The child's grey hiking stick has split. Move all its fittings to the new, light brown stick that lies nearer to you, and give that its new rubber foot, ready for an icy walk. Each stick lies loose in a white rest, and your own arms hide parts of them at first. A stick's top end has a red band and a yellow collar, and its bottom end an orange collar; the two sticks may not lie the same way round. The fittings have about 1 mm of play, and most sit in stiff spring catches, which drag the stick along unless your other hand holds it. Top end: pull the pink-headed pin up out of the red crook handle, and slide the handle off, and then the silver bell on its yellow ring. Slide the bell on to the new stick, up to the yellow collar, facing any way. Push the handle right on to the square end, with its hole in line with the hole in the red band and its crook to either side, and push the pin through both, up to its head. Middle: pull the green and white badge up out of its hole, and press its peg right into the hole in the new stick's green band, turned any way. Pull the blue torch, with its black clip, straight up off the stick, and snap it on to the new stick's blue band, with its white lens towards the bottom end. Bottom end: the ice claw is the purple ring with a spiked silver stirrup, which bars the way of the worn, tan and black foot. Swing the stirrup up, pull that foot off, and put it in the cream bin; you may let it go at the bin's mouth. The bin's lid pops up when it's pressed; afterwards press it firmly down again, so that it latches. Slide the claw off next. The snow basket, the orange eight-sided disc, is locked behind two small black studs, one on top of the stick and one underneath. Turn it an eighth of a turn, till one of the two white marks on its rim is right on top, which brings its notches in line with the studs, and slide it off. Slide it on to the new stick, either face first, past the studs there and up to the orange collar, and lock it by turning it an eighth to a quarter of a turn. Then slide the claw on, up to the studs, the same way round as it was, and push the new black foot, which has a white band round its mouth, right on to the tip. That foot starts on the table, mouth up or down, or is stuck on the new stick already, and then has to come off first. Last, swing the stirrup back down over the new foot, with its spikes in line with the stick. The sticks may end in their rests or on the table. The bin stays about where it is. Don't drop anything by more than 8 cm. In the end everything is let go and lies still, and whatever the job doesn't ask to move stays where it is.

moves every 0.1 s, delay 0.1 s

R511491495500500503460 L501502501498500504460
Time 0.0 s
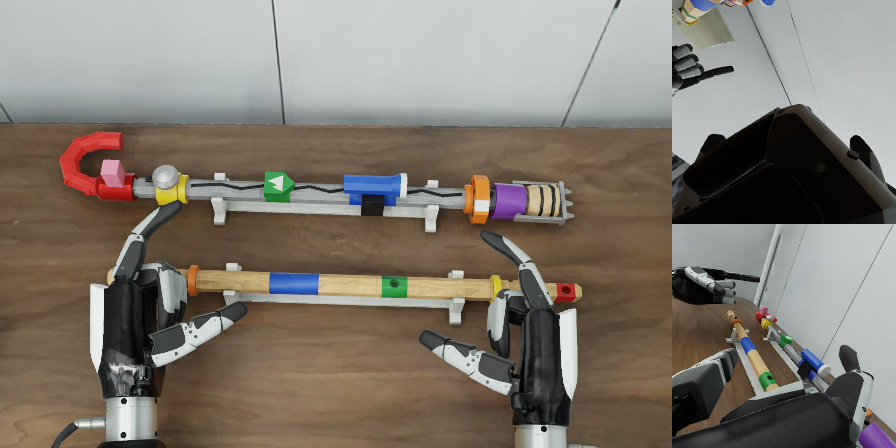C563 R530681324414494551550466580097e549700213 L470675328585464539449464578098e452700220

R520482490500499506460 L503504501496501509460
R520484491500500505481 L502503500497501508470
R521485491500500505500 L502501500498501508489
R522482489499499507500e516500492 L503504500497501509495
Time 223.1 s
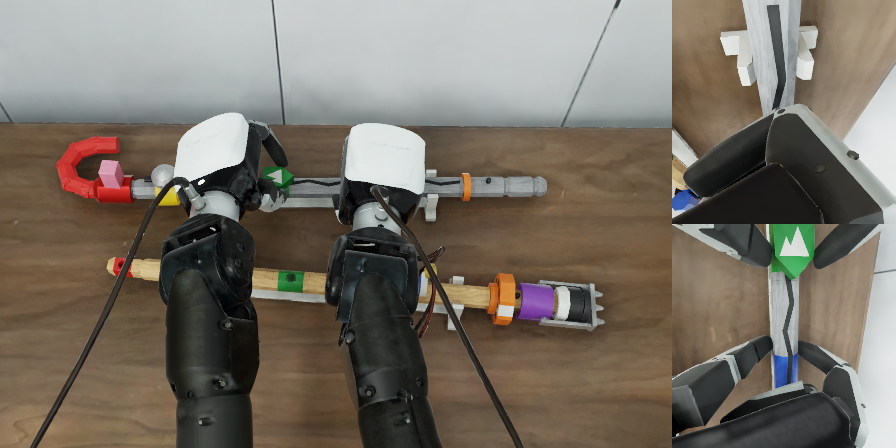C563 R504706366485597518500481598022e520672264 L485700365557582513499485599028e475676265

R501515493496499500490 L501485505
R501515493496499500490 L501480506
R501515493496500500490 L501475506
R501515493496500500490 L501469506
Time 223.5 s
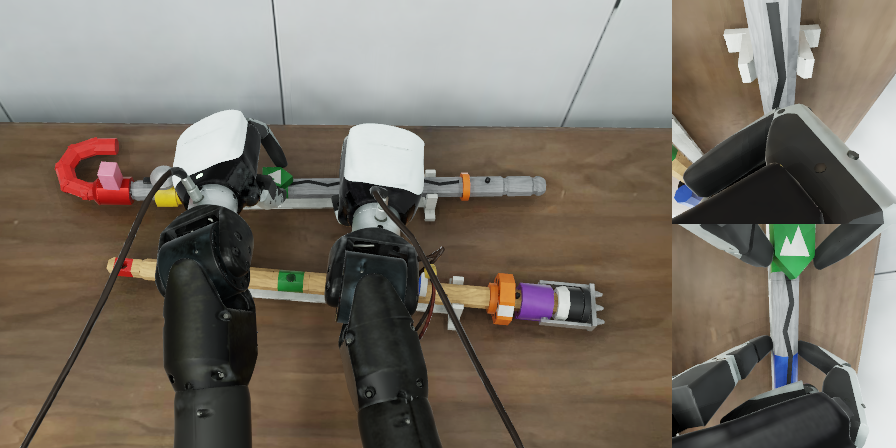C563 R504706366485597518500481598022e520672264 L485698365557582509499490599027e475675267

R502515493496500500490 L501468506503500500490
R501515493496500500490 L502474505
R502515493496500500490 L502479504
R501511495496500500490 L500487501
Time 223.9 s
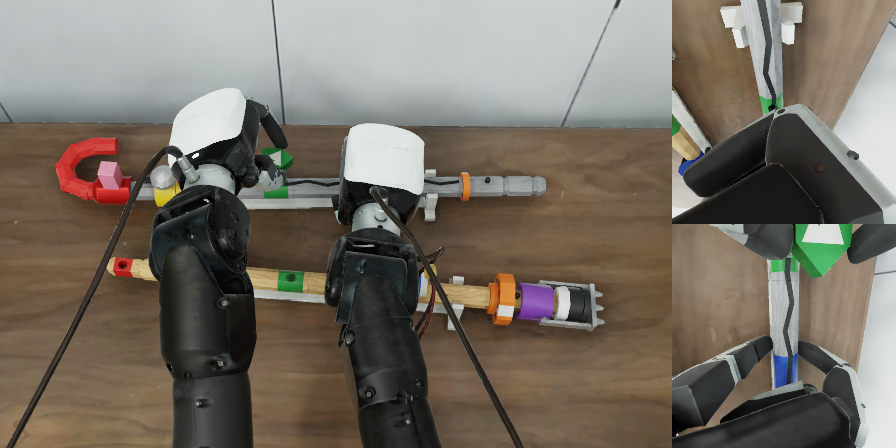C563 R504706366485597519500481598022e520672264 L485690367557581510500487599027e476673269

R501508496496500500490 L499495498
R501506497496500500490 L499498498
R502504498497500500490 L500499498
R502501499 L500500497e507500497
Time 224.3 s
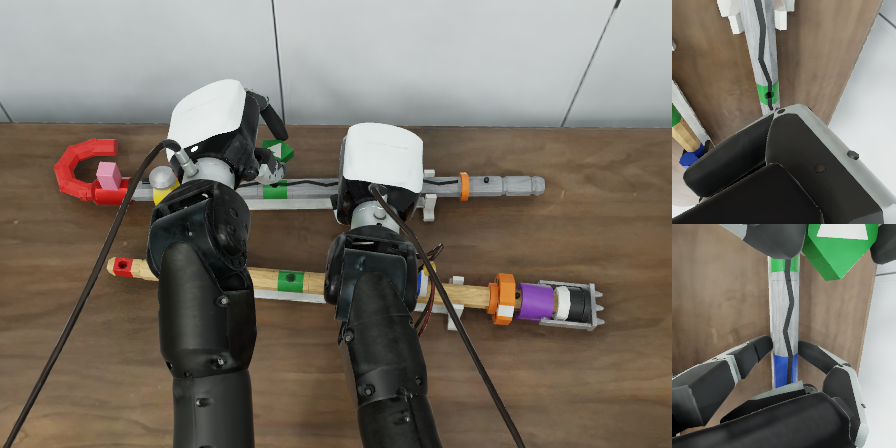C563 R503706366485597517499483599022e520671265 L486687366557581511500486599027e476672269

R502499501 L500500496e507500496
R503497502 L501500495
R503499502 L499499497
R503499502 L498501498
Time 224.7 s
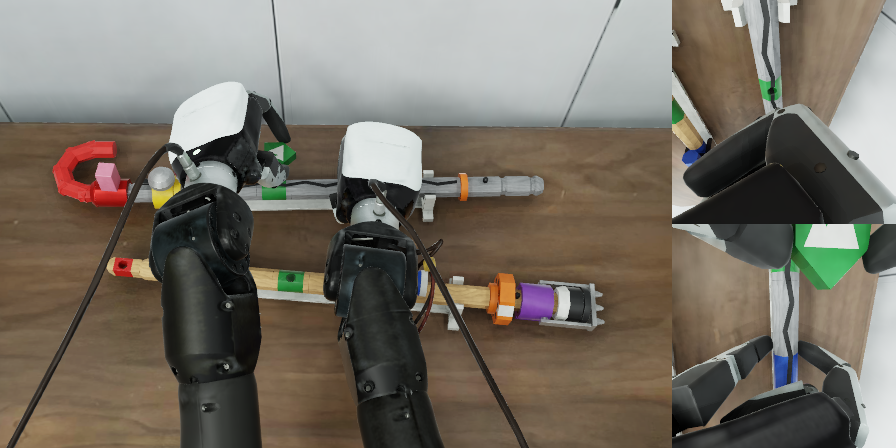C563 R503706366485598515499485599022e520671265 L486687365557581512500486599027e478672268

R504499501 L498501499
R504499501
R504500501
R504500501
R503500501
R504500501
R504500501
R504500501
R504500501
R504500501
R503500501
R502500500
hold
R502500501
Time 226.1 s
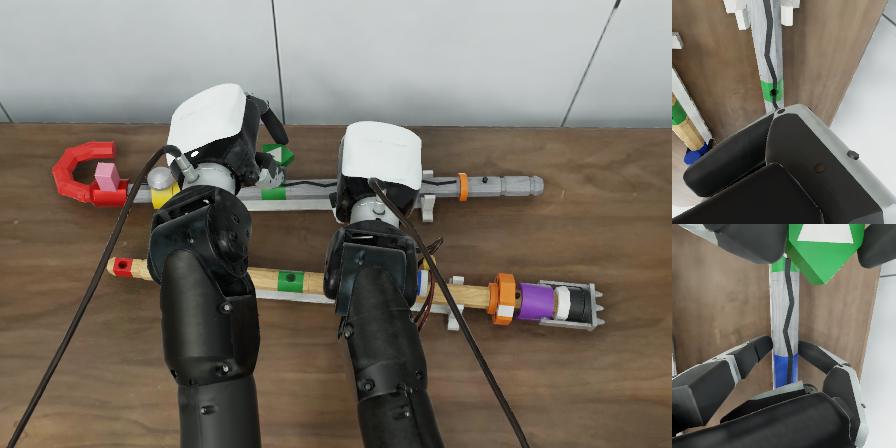C563 R503706365485598514499486599022e520670265 L486687365557581512500486599027e478673267

R502499501
hold
R502500501
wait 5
L502500487501501500490
L505500473503503500490
L507501463504504500490
L508502460504504500490
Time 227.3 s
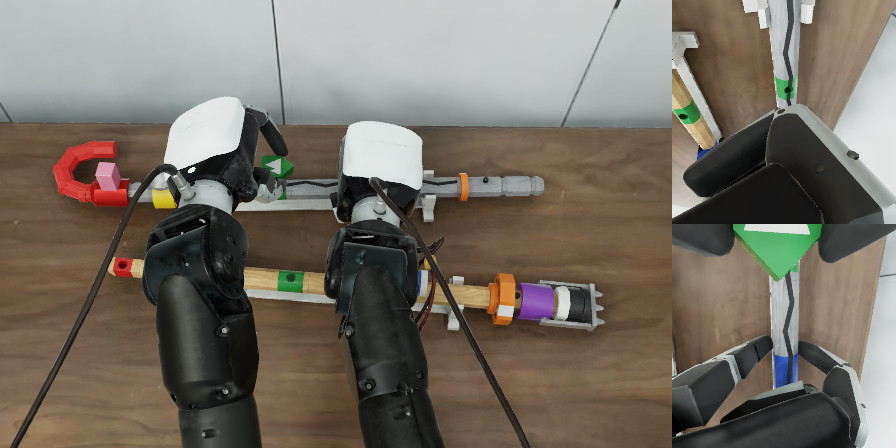C563 R503706366484598514499486599022e520670265 L486686357557581512503483598027e479677262

L506501463503504499490e497523469
L505502467503504499490e491522473
L503503471503503501490
L502503475
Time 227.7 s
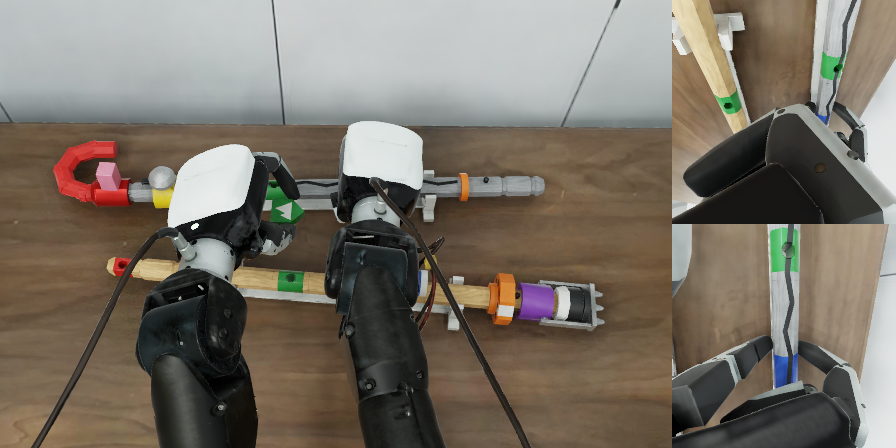C563 R503706366484598514499486599022e520670265 L488686345558580513508479597027e479684252

L503502480502502500490e491513483
L505500484502503499490e488512487
L501502490
L499504493
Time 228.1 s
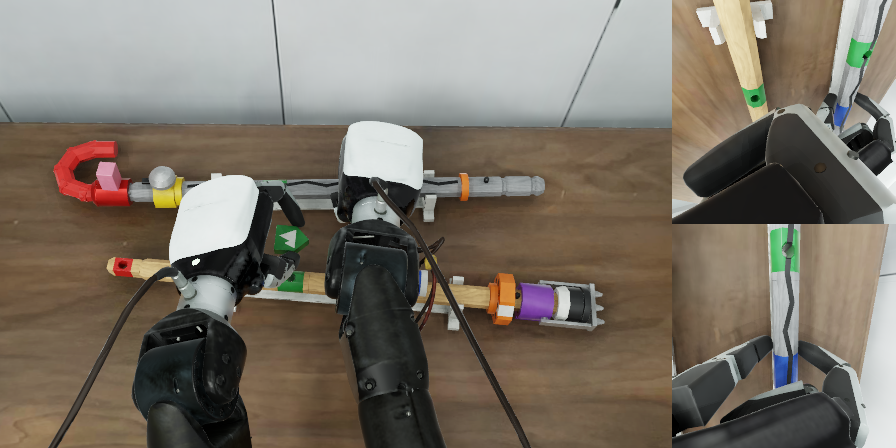C563 R503706366484598514499486599022e520670265 L489687338559580513510477597027e477688246

L502504493
L502504493501501500490e491507492
L502505493e489507492
L501505495
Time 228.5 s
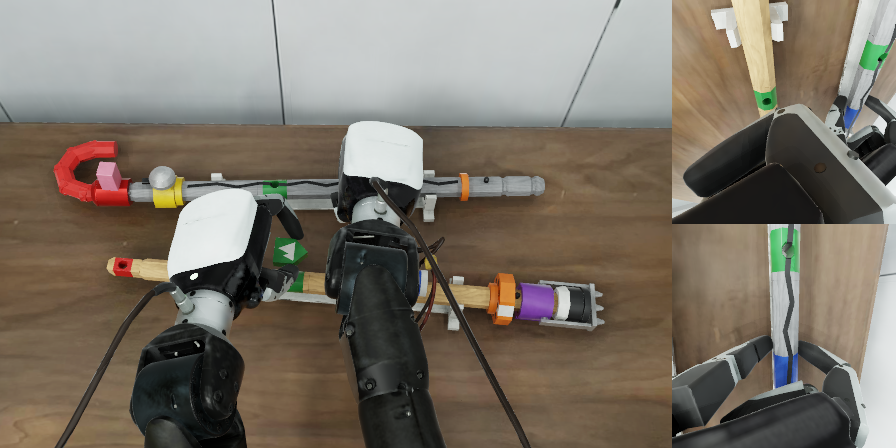C563 R503706366484598514499486599022e520670265 L490689336559580513511477597027e476690243

L500505497
L501504499
L501502500
hold
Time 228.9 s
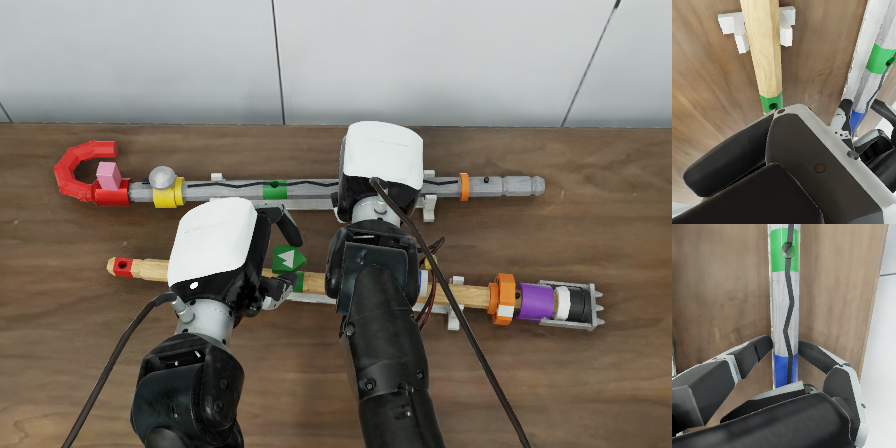C563 R503706366484598514499486599022e520670265 L489690335559580513511476597027e474691242

hold
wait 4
L500501500
L499501500
L498503500499499500490
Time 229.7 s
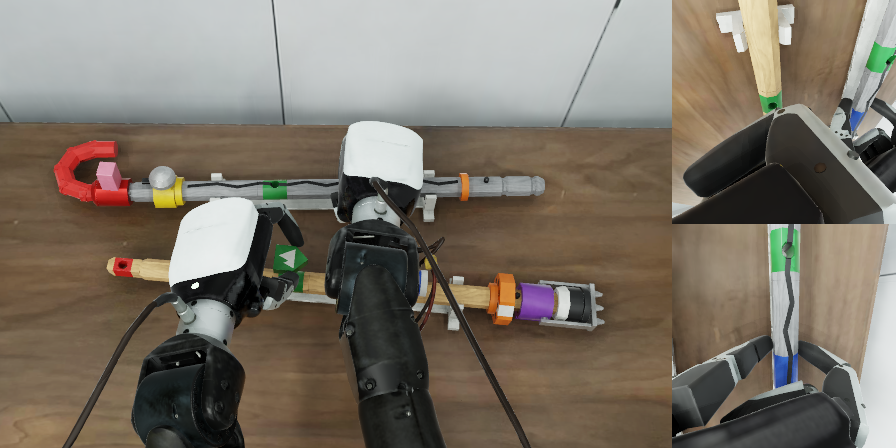C563 R503706366484598514499486599022e520670265 L490690335559580513511476596027e474691242

L498504500
L499506500
L499507500
L499508499498500500490
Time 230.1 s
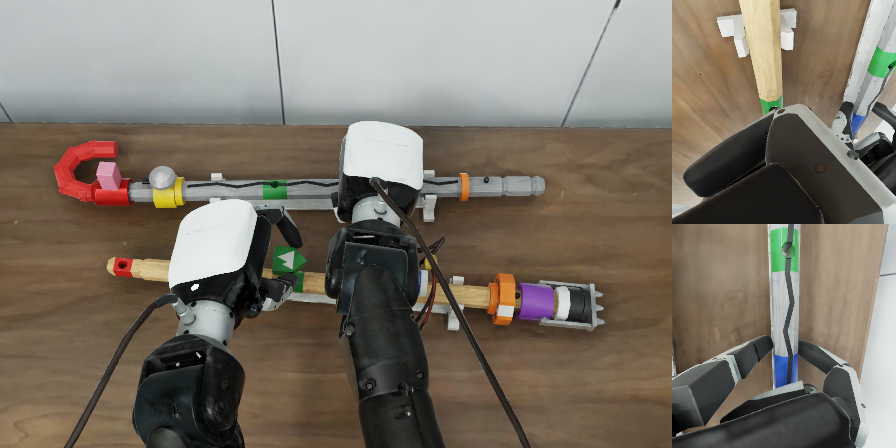C563 R503706366484598514499486599022e520670265 L489692335559580513510477597027e474691241

L500508499
L499508500
L499508500
L499510498
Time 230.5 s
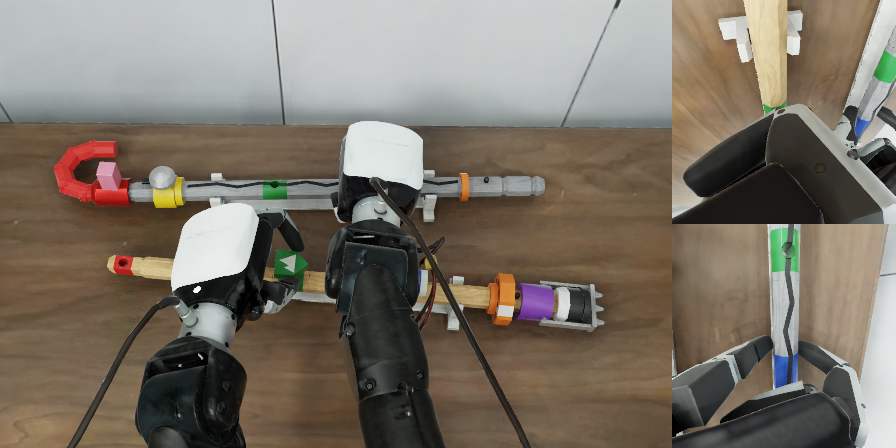C563 R503706366484598514499486599022e520670265 L490693335560579513510477597027e474691241

L499512497
L499513496
L499515496e494504494
L499517495e493504493
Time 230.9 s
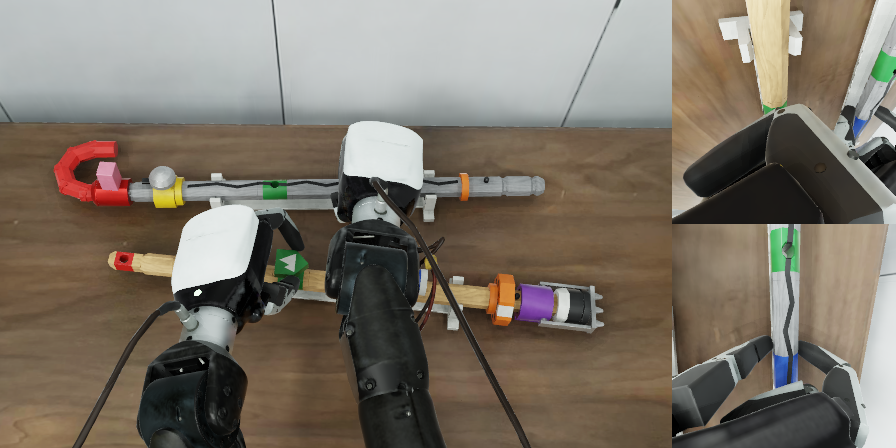C563 R503706366484598514499486599022e520670265 L490695335560579514510476596027e473692239

L498514496
L498512497
L498512498
L499512498
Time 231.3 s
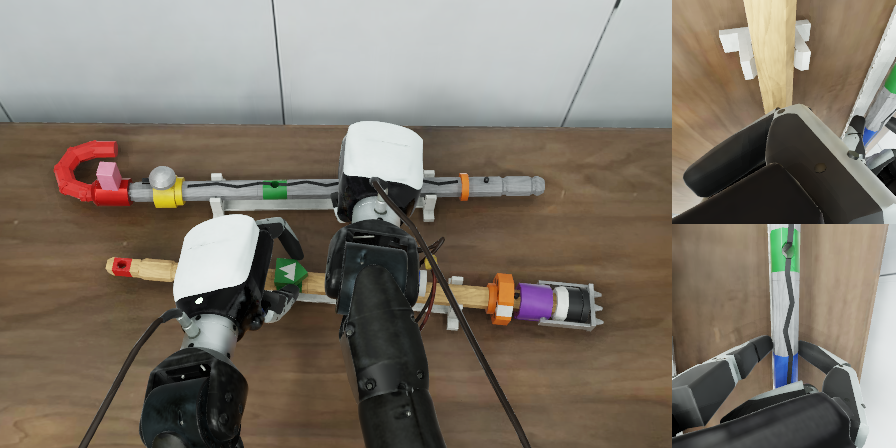C563 R503706366484598514499486599022e520670265 L489698335560579513510476597027e472693238

L499511498
L499511499
L499506500
L499503500
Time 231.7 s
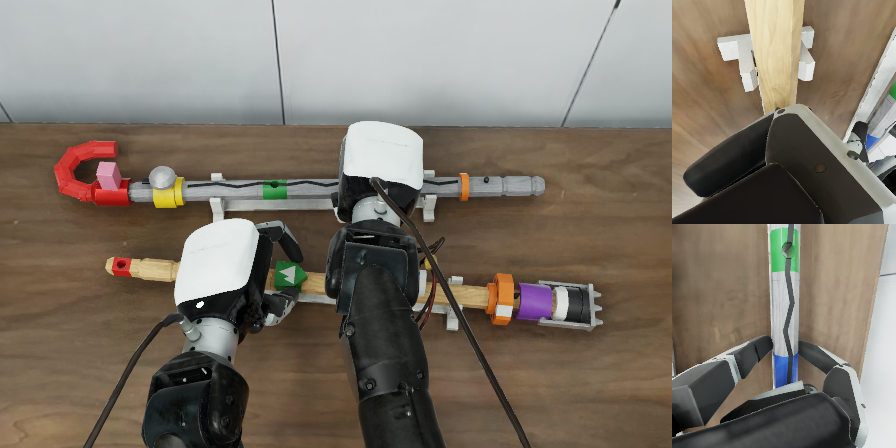C563 R503706366484598514499486599022e520670265 L489700335560579514510476597027e472693237

L500501500
L500500501
hold
hold
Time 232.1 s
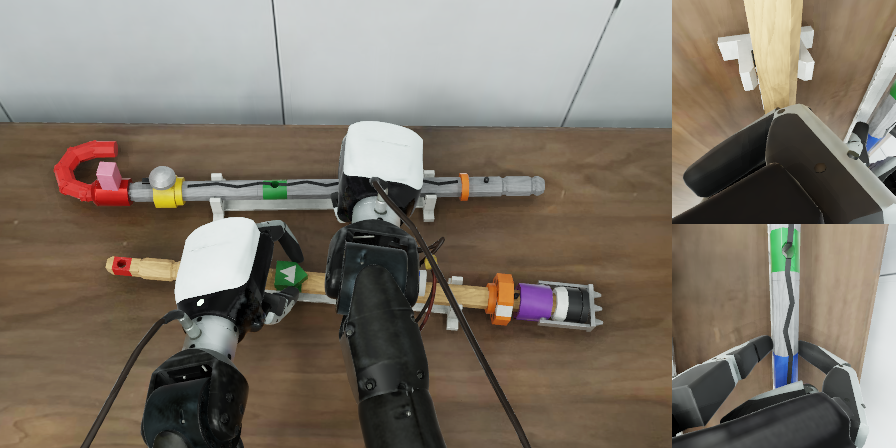C563 R503706366484598514499486599022e520670265 L489700335559580513510477597027e471693238

hold
hold
hold
hold
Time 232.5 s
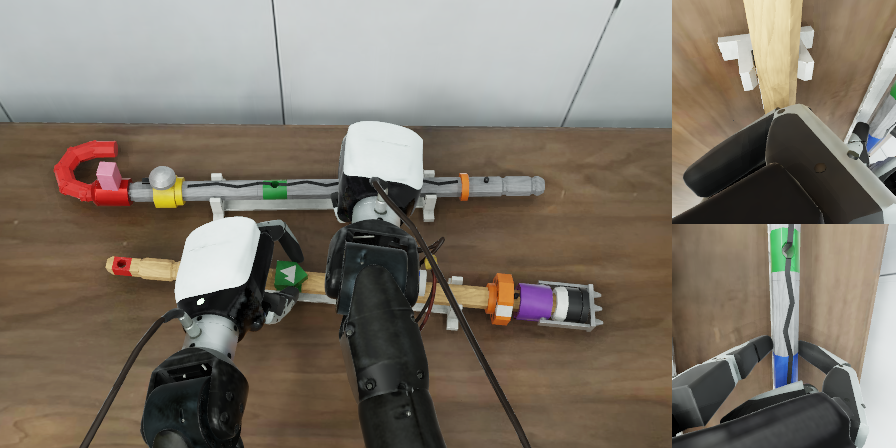C563 R503706366484598514499486599022e520670265 L489700335559580512511477597027e471693238

hold
L500501500500500500525
L500501500500500500525
L500500500500500500520
L499497500501499500505
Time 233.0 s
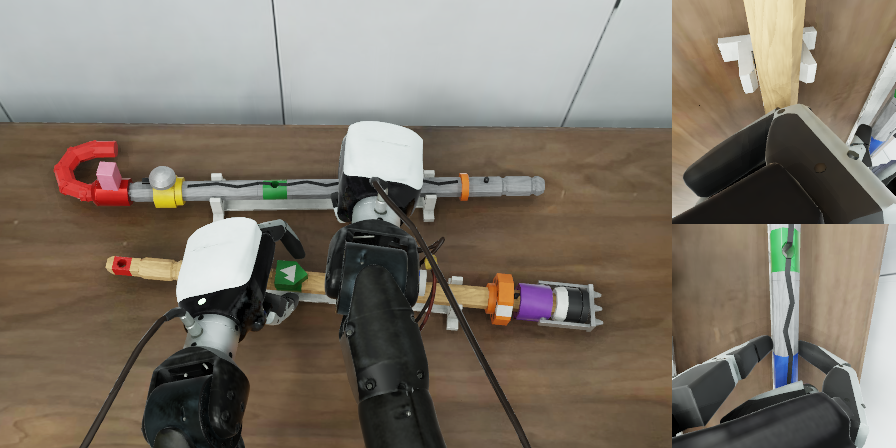C563 R503706366484598514499486599022e520670265 L490701335559580511511478597040e471693238

L499496501
L499496501
L500497501
L500496501
L499495501
L497487500
L494478500
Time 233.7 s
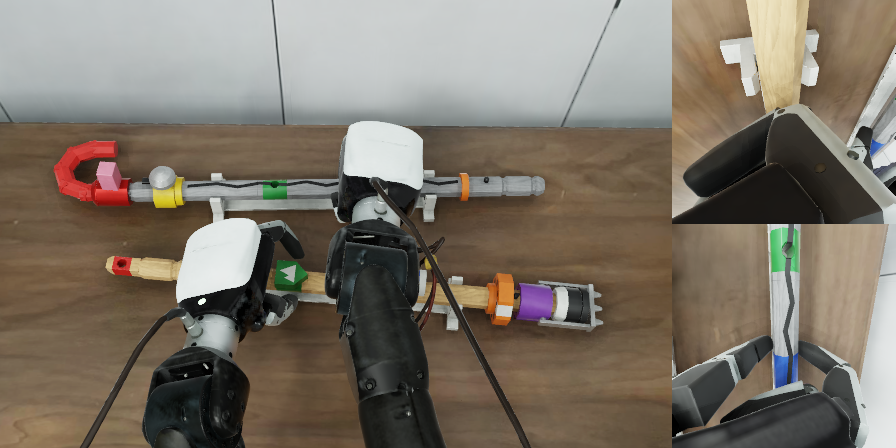C563 R503706366484598514499486599022e520670265 L489701334559580510511480597040e471693239

L484469505502499500495
L475462512502498501495
L465468519502497501500
L463475522503497501500
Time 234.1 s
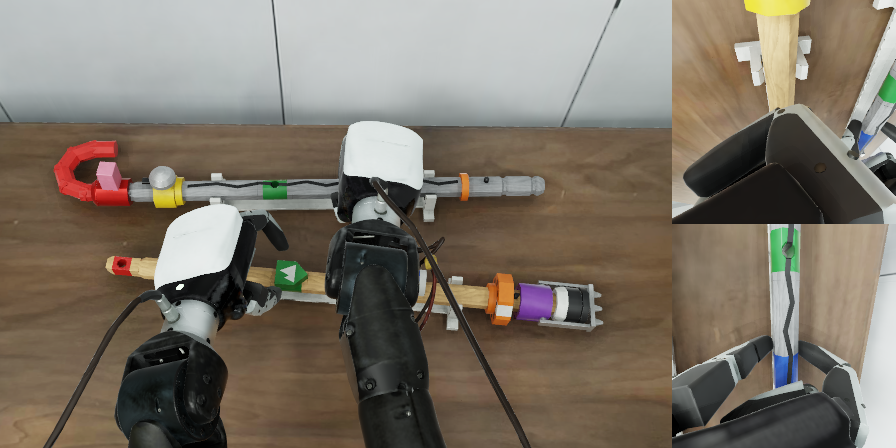C563 R503706366484598514499486599022e520670265 L482692337558581509510482598040e467691245

L462482522502497502500
L463489521501497502500e484491522
L464491521501497502500e486491521
L465493521500497501500
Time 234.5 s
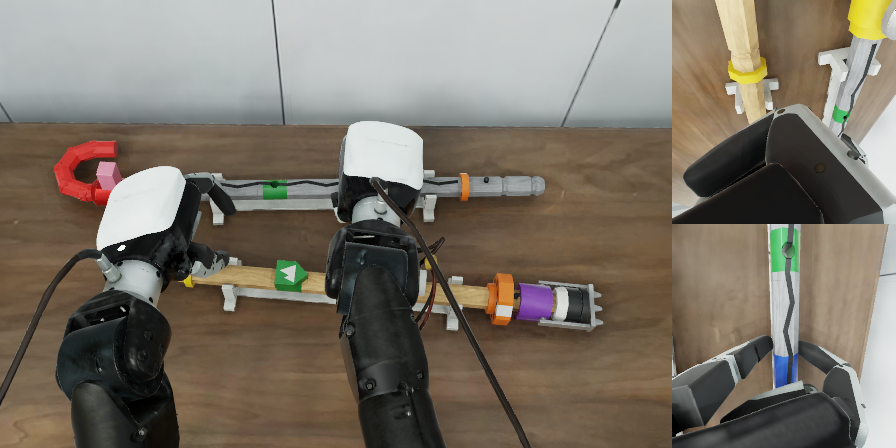C563 R503706366484598514499486599022e520670265 L469689344556582511506482598040e460689253

L475493515
L474493515501498501500
L471494517501499501500
L464494520500498502500
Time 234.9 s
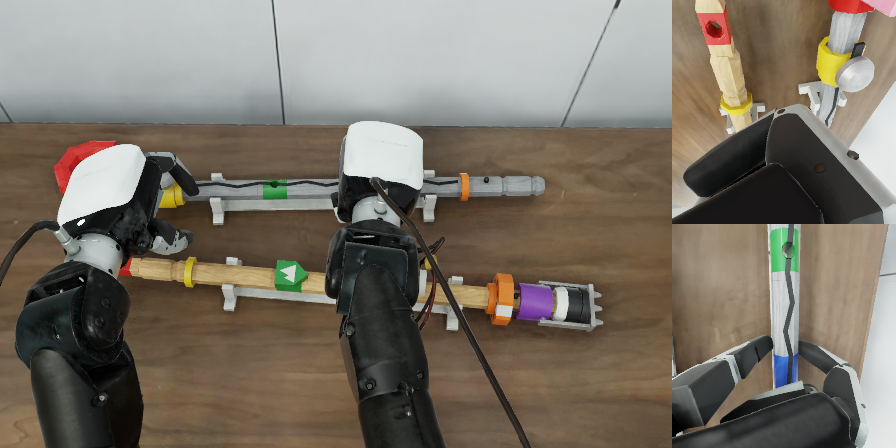C563 R503706366484598514499486599022e520670265 L459689350556582510505485599040e455686259

L473493515501498502500e492491514
L475493515501498502500e494490514
L474494518
L468494520501498501500
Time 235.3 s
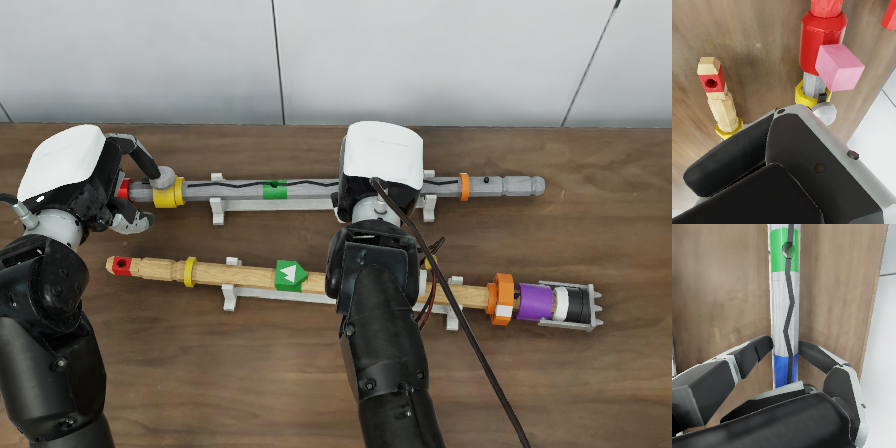C563 R503706366484598514499486599022e520670265 L449689355554583509503487599040e449683264

L473493514501497501500
L479496513
L483500514501499501500
L483502513
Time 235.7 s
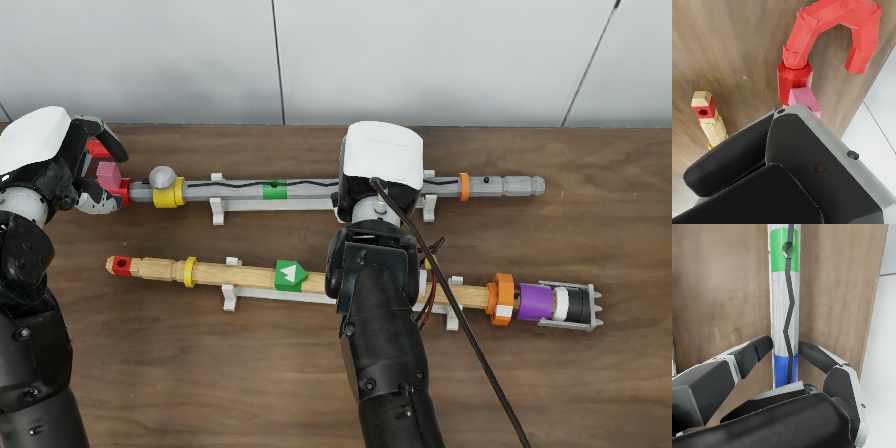C563 R503706366484598514499486599022e520670265 L440690360554584510500488599040e444679268

L485499510
L492502507
L498504505
L501505503
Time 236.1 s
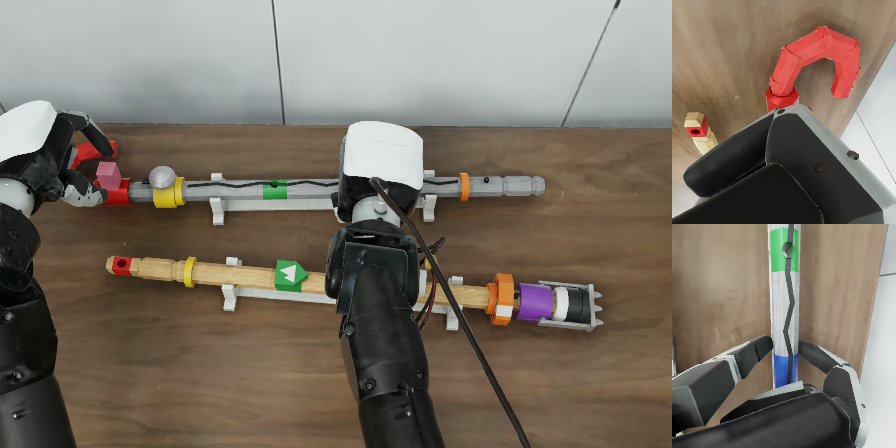C563 R504706366484598514499486599022e520670265 L436692363553584511499488599040e442678269

L501505502
L501504502
L500503502
L501504501
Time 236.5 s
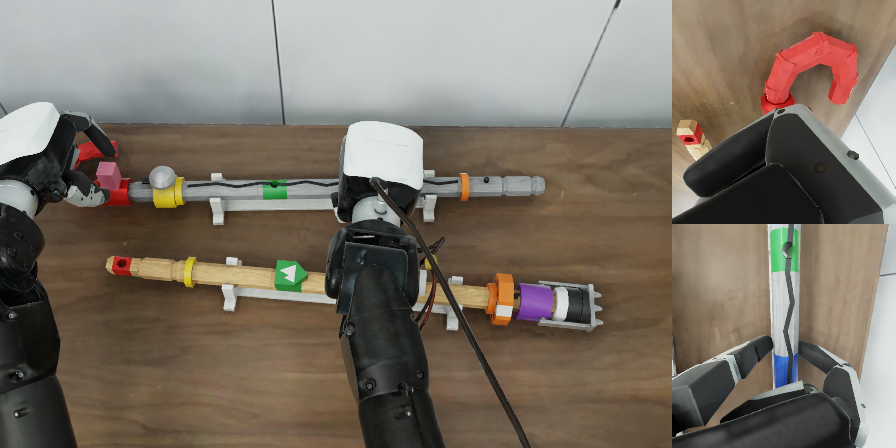C563 R504706366484598514499486599022e520670265 L436694364553584511499487599040e442678269

L501504501
L501503501
L502500500
L501498501
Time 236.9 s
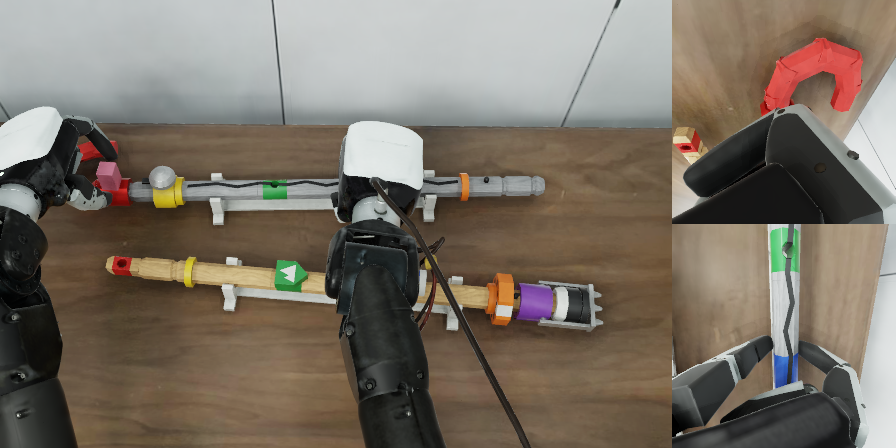C563 R504706366484598514499486599022e520670265 L436696364553584511499488599040e442678269

L501497501
L501497501
L501496501
L501496501
L501496501
L501497501
L501497501
L500497501
L500497501
L500497501
L500498500
L500498500
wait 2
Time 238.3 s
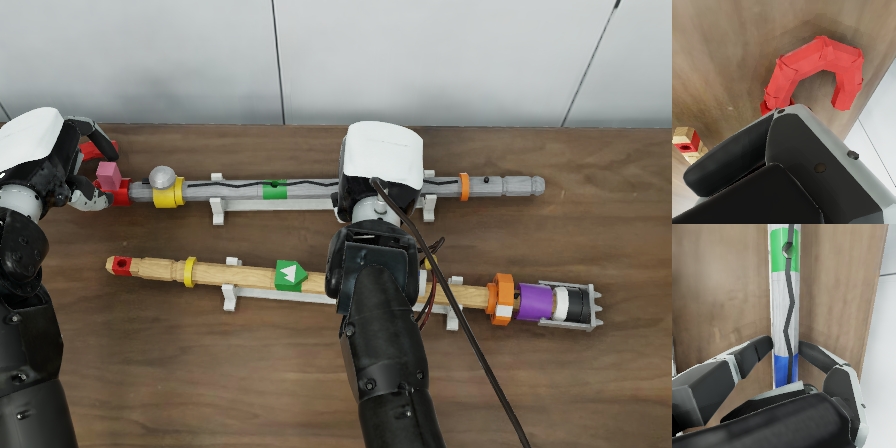C563 R504706366484598514499486599022e520670265 L437696364553584512499487599040e442679269

L501498501
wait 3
L500502500
L499504501500499501500
L499505500499499500462
L500504499499500500462
L500502499499500500487
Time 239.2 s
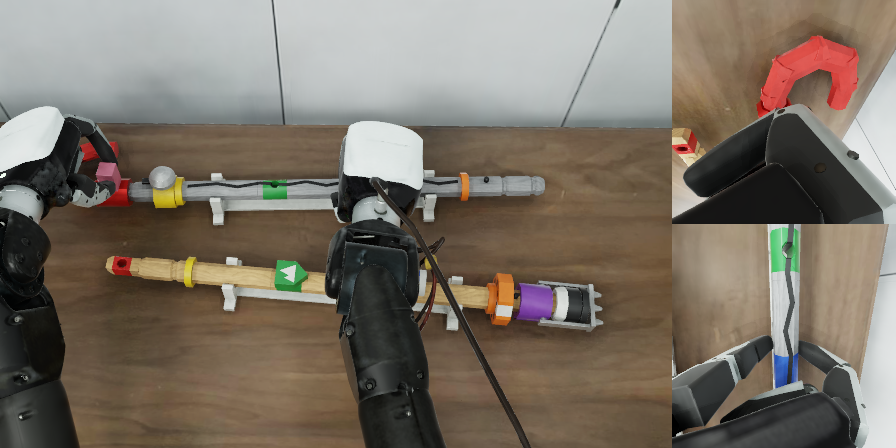C563 R504706366484598514499486599022e520670265 L437696364552584513499486599018e442679268

L499502499499500500487
L499502500500500500487
L499502500
L499502499
L499502499
L499502499
L499502499
L499502499
L499502499
L500502499
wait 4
L499495499
L499488500
L500481500
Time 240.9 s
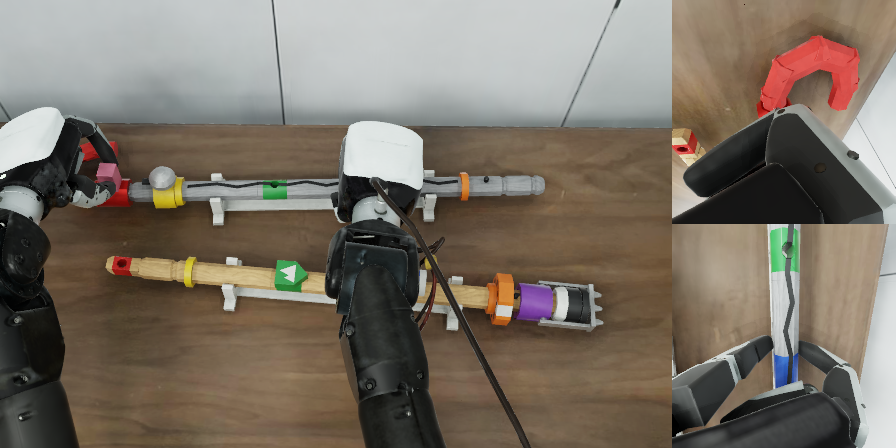C563 R503706366484598514499486599022e520670265 L437696364552584512500487599018e442679269

L501474502
L503467504
L506463505
L519468505502498500490
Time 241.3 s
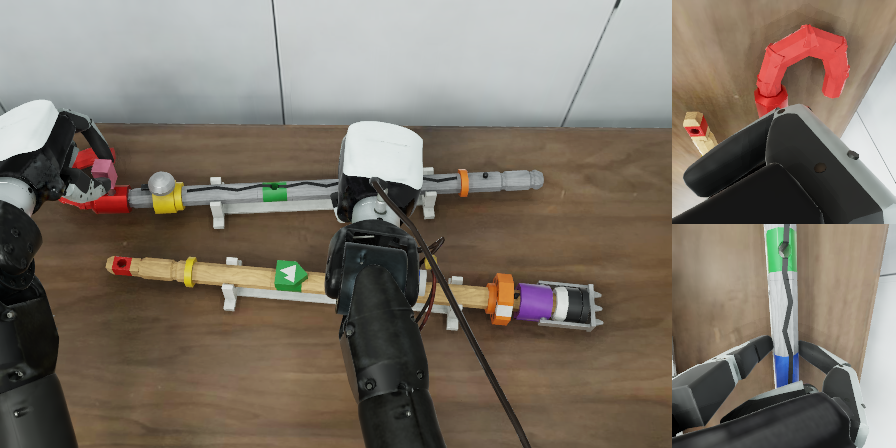C563 R503706366485598514499486599022e520670265 L437689363553584511499488599018e443677270

L532473505502497500490
L536480505
L539485505503500500490
L539489504502498500490e539496502
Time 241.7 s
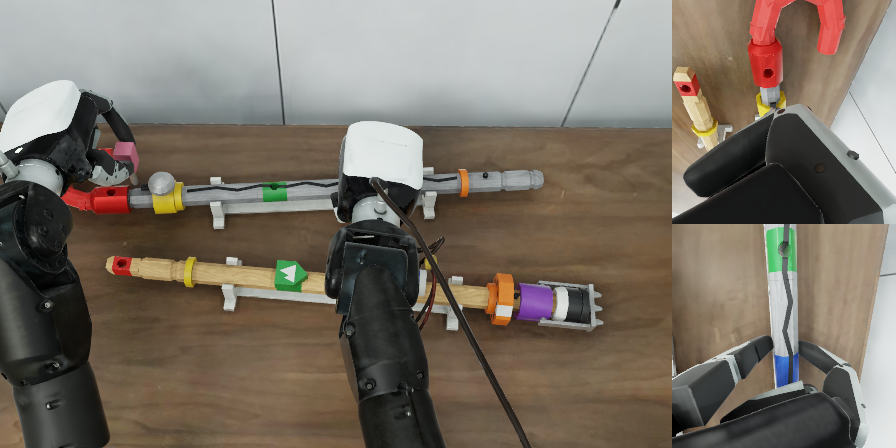C563 R503706366485598514499486599022e520671265 L447684364551585513495488599018e452676272

L543491504e544495501
L550490505502499497490
L551494503
R498500500 L546495503502499499490
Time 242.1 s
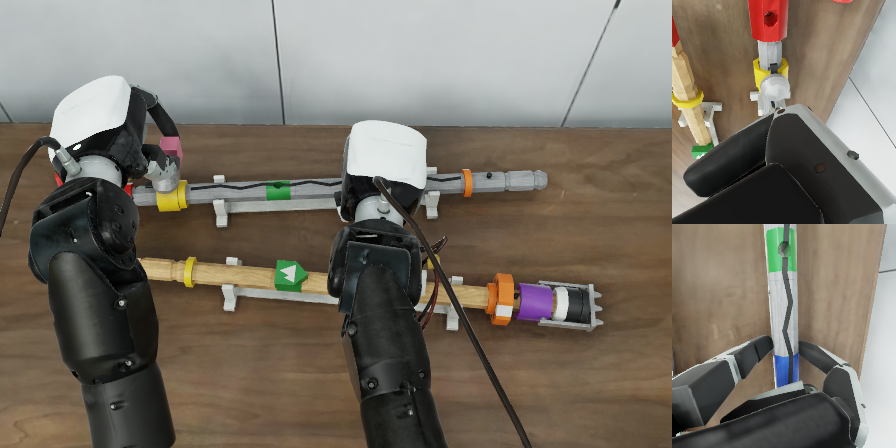C563 R504706366485598514500486599022e520671266 L461683364551585515491488599018e465674271

L541496504502498500490
L538498503e534492495
L535500503501499499490e532491495
L530498503
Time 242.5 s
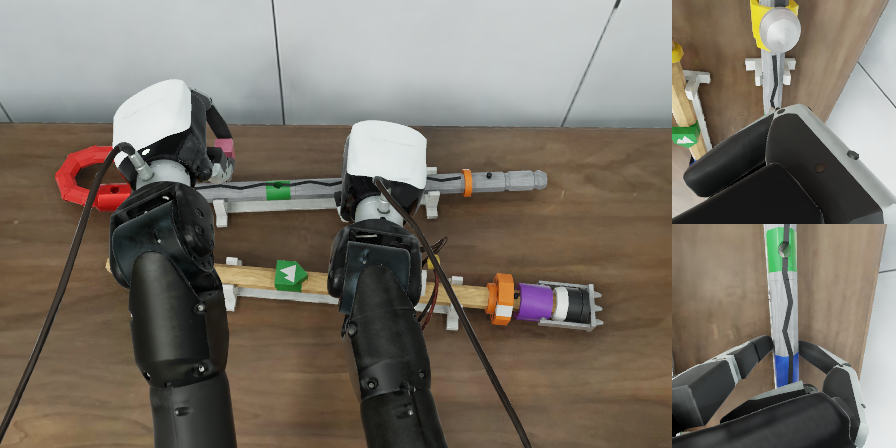C563 R504706366485598514500486599022e520671266 L474684364550585518489486598018e475673269

L520497502
L513499502
L509501503502499500490
L508501502e512496497
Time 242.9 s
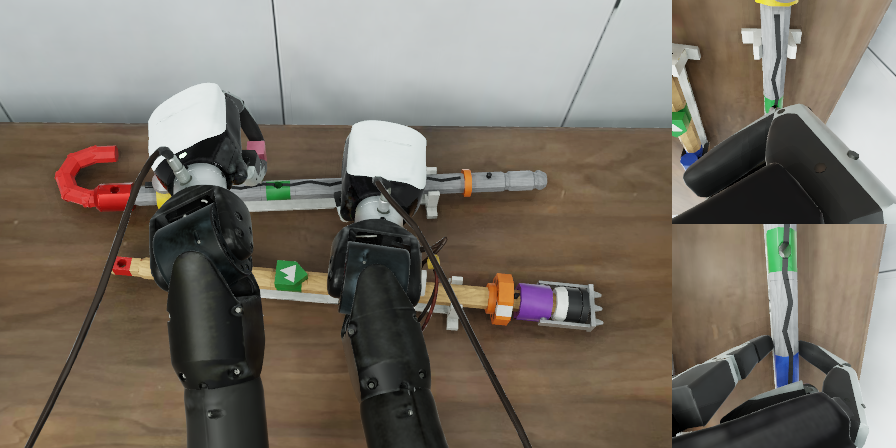C563 R504706366485598514500485599022e520671266 L480685365550584519488485598018e480672267

L509502501e513495497
L510502501
L509499502501499499490
L505499502
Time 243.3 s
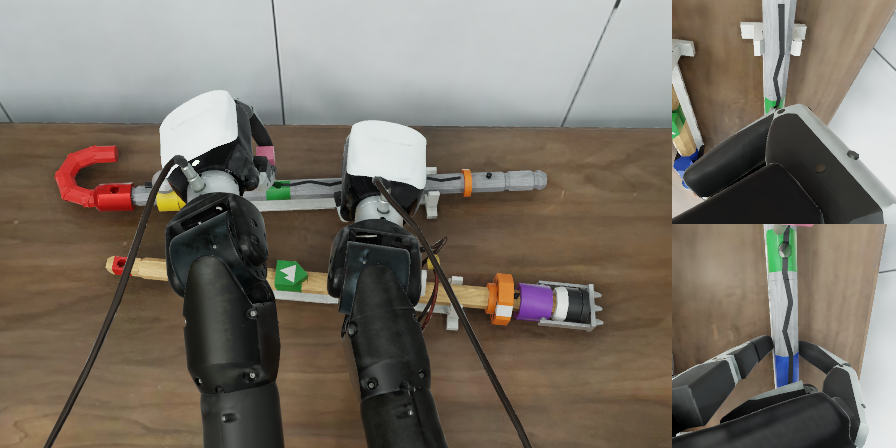C563 R504706366485598514500485599022e520671266 L483688365551584519488486598018e483671266

L503501502
L501499502
L501498501
L501496501
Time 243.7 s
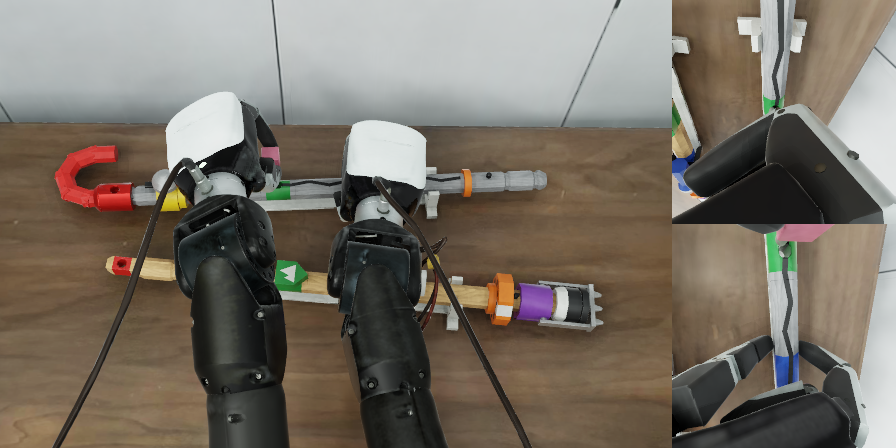C563 R504706366485598514500485599022e520671266 L483689365550584519487485598018e484671266

L501496502
L501496502
L500496502
L500495501
L500495501
L500496501
L501495502
L501495502
L501495502
L500496501
L500496501
L501496501
L501495502
L501495502
L501495502
L500496501
L500496501
L500497501
L501497501
L501497501
L501498501
L501498501
L501498501501499500490
L501498501501498500490
L503500501501497500490
L503502501501497500490
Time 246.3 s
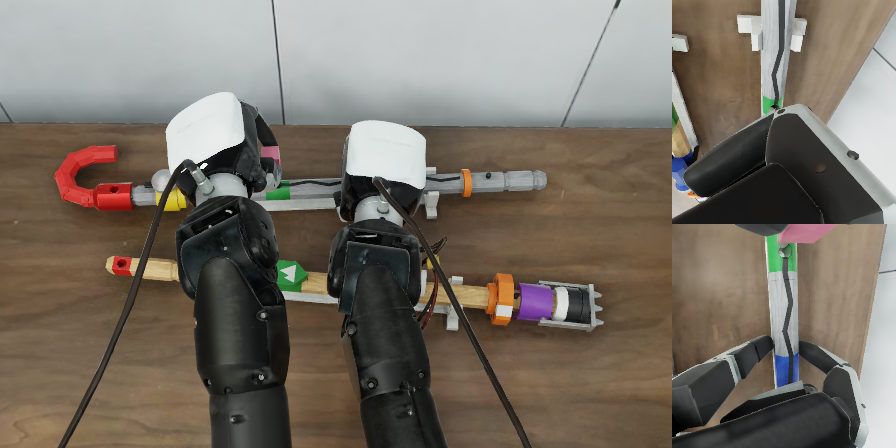C563 R504706366485598514500486599022e520671266 L483689365550584521485484598018e484671265

L503504500
L501505500
L501504500
L501507500
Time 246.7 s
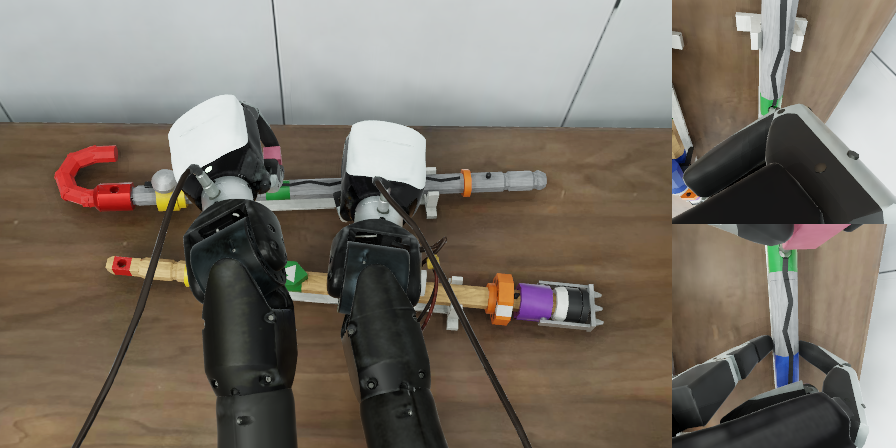C563 R504706366485598514500486599022e520671266 L484690365550584523483484597018e485671265

L501507500
L501507500
L500507500
L500507500
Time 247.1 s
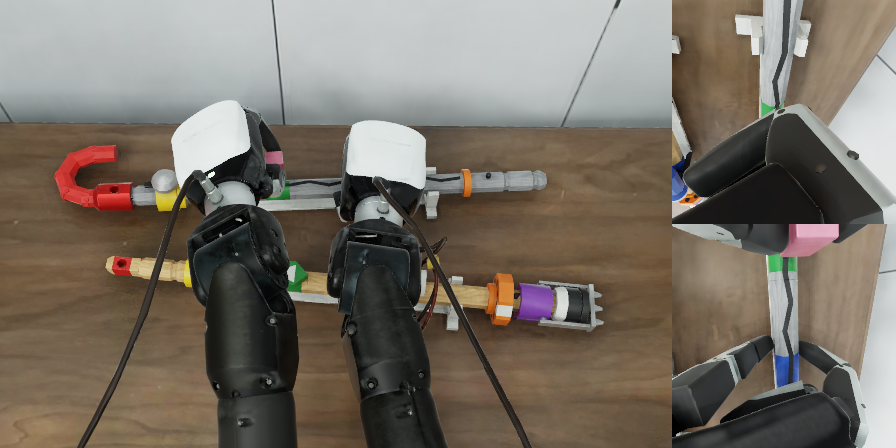C563 R504706366485598514500486599022e520671266 L484692366550583523483484597018e485672264

L500507500
L500508500
L501508500
L501508499
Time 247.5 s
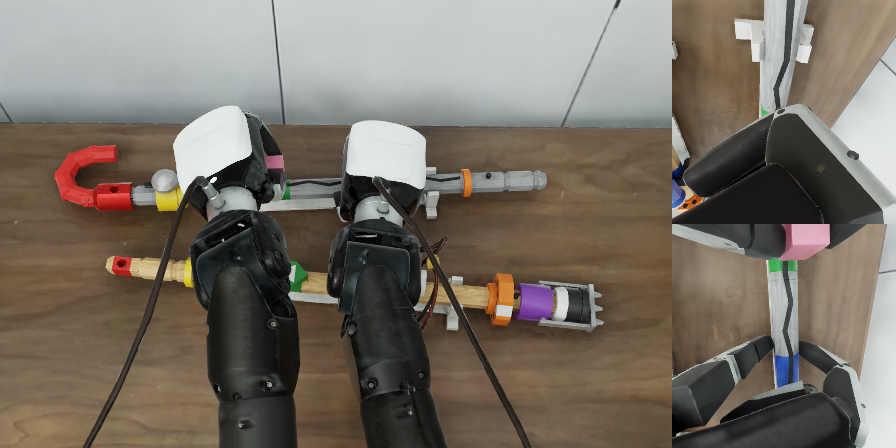C563 R504706366485598514500486599022e520671266 L484694366550584523483483597018e485672264

L502506499
L501505500
L501502501
hold
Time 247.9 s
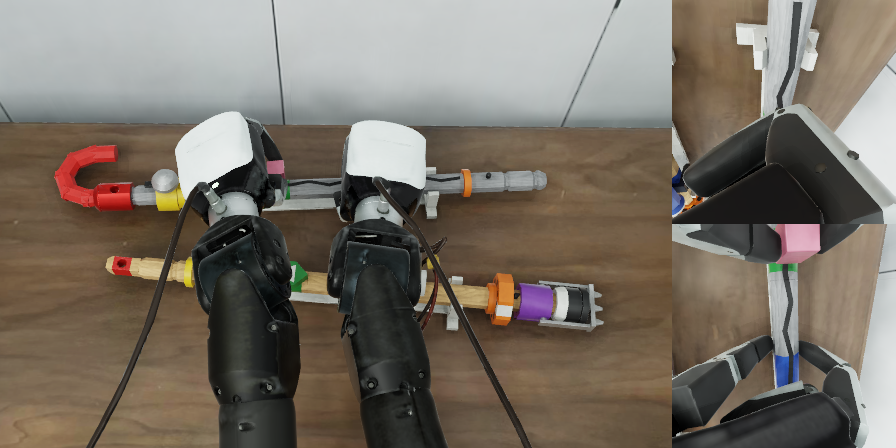C563 R504706366485598514500486599022e520671266 L484697365550584523483484597018e484673263

hold
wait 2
L501500500500500500525
L501500500500500500525
L500500500500500500516
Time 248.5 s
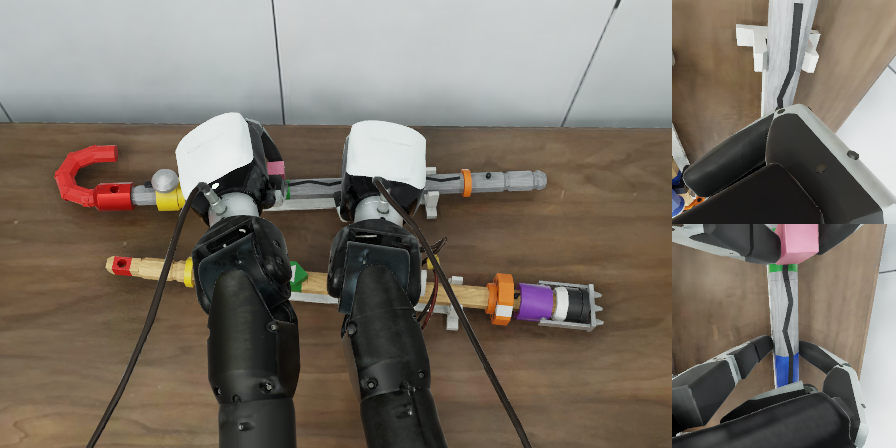C563 R504706366485598514500486599022e520671266 L484697365550584523483484597030e484673263

L500499500501499500505
hold
hold
hold
